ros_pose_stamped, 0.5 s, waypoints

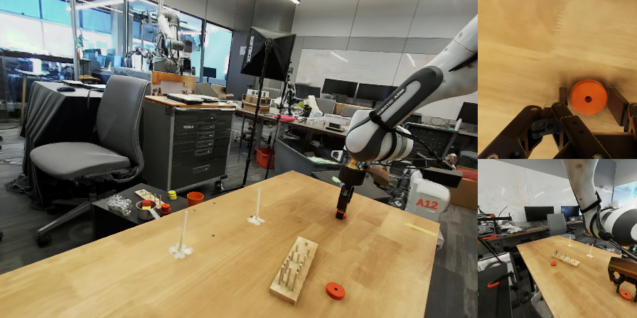R 587 -212 12, 0 -1 -100, -22 98 -1, 44. Camera 357 602 393, 63 -72 -30, -72 -68 13
pose: {position: {x: 0.5869, y: -0.2119, z: 0.0124}, orientation: {x: 0.108, y: -0.994, z: 0.003, w: 0.002}}
gripper: {position: 0.0437}

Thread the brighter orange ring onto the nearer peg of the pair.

pose: {position: {x: 0.5867, y: -0.2117, z: 0.0195}, orientation: {x: 0.108, y: -0.994, z: 0.003, w: 0.002}}
gripper: {position: 0.0000}
